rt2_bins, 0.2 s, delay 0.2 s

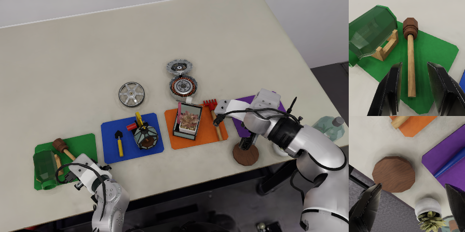R 315 -207 62, -1 -3 -100, 77 -64 1, 83. L 332 268 41, 72 56 -41, 61 -79 1, 30. Camera 68 60 712, 47 -10 -88, -20 -98 0

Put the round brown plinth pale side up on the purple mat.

0 123 131 128 124 132 131 0 128 128 128 128 128 128 163
